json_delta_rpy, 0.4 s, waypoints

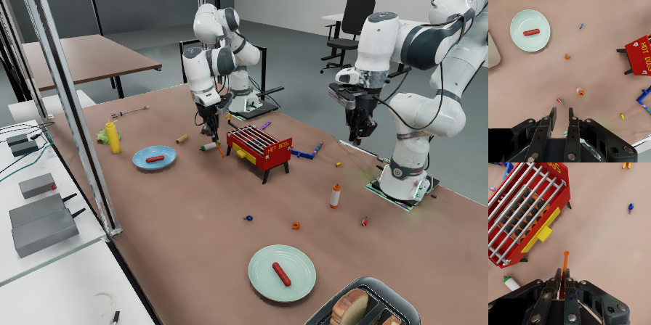R 518 -34 194, -14 8 -99, 81 59 -7, 8. L 329 471 340, 0 0 -100, -41 -91 0, 21. Camera 1126 908 806, -53 -65 -55, -78 63 0

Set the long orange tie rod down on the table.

{"right": {"position": {"x": 22.5, "y": 20.1, "z": -31.6}, "rotation": {"roll": -2.0, "pitch": -8.5, "yaw": 20.3}, "grip": 0.00}, "left": {"position": {"x": 0.3, "y": -0.5, "z": 0.7}, "rotation": {"roll": -0.1, "pitch": -0.1, "yaw": -0.1}}}
